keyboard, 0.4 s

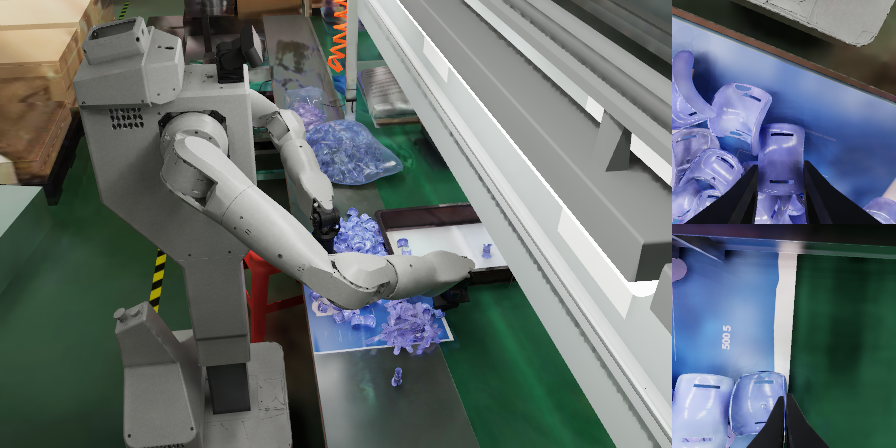R 310 1282 1444, -7 93 37, 98 0 21, 2. L -41 1273 1583, -6 100 -3, -48 0 88, 27. Camera 1304, 0 56 83, 100 0 0

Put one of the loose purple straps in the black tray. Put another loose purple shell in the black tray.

R> a3 r50 x2 L> a3 r41 x15
